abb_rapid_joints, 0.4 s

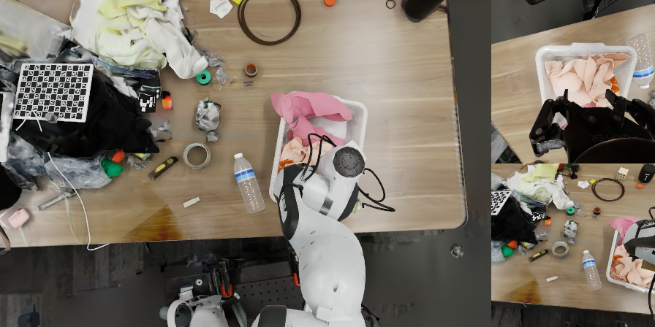R joints 1 17 -19 -137 10 153 -13, 469 -164 141, -1 0 -100, 23 97 0, 87. Camera 404 61 1352, 10 -1 -100, -9 -100 0
MoveAbsJ [0.9,16.7,-19.4,-137.4,10.4,153.2,-12.8], vmax, fine, tool0;
g_MoveTo 87.2;

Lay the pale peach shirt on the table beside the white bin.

MoveAbsJ [1.0,17.2,-19.0,-136.9,11.3,153.9,-12.0], vmax, fine, tool0;
